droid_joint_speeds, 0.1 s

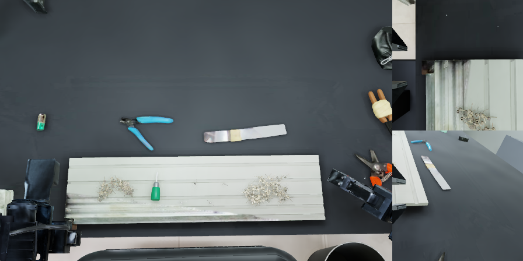R joints 28 -18 -37 -114 -51 74 34, 287 -325 62, 58 62 -53, 0 -65 -76, 26. L joints -29 78 -76 -137 126 23 67, 169 238 53, -1 0 -100, 0 -100 0, 39. Camera 149 -4 863, 29 -3 -96, -1 -100 3

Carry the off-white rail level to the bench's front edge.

[0.01, -0.08, -0.21, -0.09, -0.19, 0.18, -0.06, 0.76, -0.07, 0.20, 0.07, -0.20, 0.16, 0.03, 0.03, 0.63]
